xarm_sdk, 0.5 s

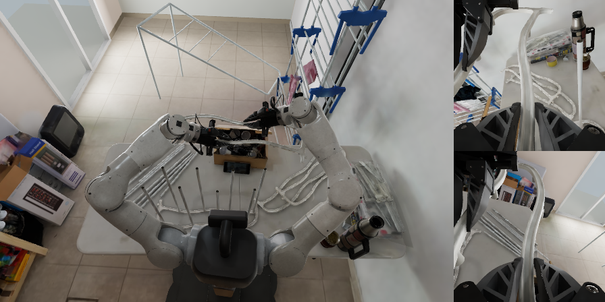R 492 -62 583, 20 80 -57, 95 -1 32, 14. L 414 13 549, 17 -82 -55, -94 3 -33, 14. Camera -193 -2 1379, 56 2 -83, 6 -100 1
right.set_servo_cartesian([492.3, -62.3, 583.3, 150.2, -49.2, 112.8])
right.set_gripper_position(148)
left.set_servo_cartesian([413.7, 13.1, 549.2, -148.9, -50.1, -116.7])
left.set_gripper_position(149)

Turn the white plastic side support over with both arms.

right.set_servo_cartesian([488.6, -62.2, 612.8, 136.3, -43.1, 123.9])
right.set_gripper_position(0)
left.set_servo_cartesian([417.8, 12.2, 564.1, -134.5, -44.7, -126.4])
left.set_gripper_position(0)
